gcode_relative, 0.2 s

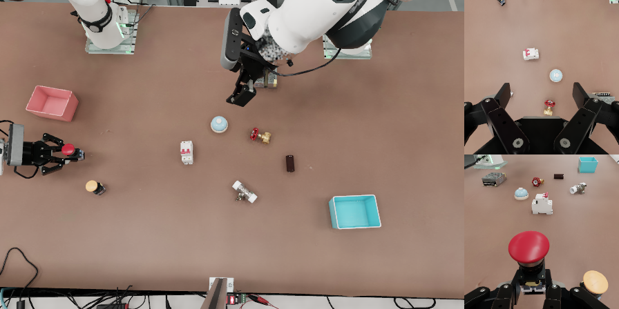R 582 -500 136, -16 81 -56, 99 17 -3, 31. L 482 21 418, -3 -46 -89, -100 7 0, 88. Camera 868 28 1041, -31 0 -95, -2 100 1

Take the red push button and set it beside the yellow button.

T1 G91 G1 X-0.3 Y-0.4 Z-29.1 A-0.2 B-0.1 C0.1 S0.2
T2 G91 G1 X0.0 Y0.0 Z0.0 A0.0 B0.0 C0.0 S88.4
